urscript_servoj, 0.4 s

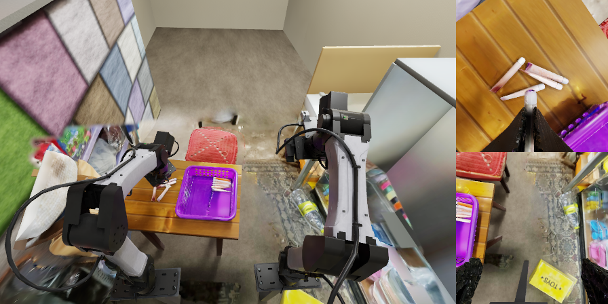R joints -14 78 98 -85 -6 -12, 276 -275 308, 43 0 -90, -1 -100 -1, 94. L joints -10 93 67 -49 -16 -53, 342 217 108, 28 23 -93, 70 -72 3, 9. Camera -125 -19 810, 64 -4 -76, -5 -100 1
servoj([-0.2395, 1.3588, 1.7109, -1.4795, -0.0987, -0.2088]) # right
rq_move(0) # right
servoj([-0.1759, 1.6213, 1.1613, -0.8569, -0.2804, -0.9262]) # left
rq_move(232) # left

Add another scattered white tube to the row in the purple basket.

servoj([-0.4123, 1.7247, 1.3666, -1.1215, -0.3760, -1.3558]) # left
rq_move(246) # left
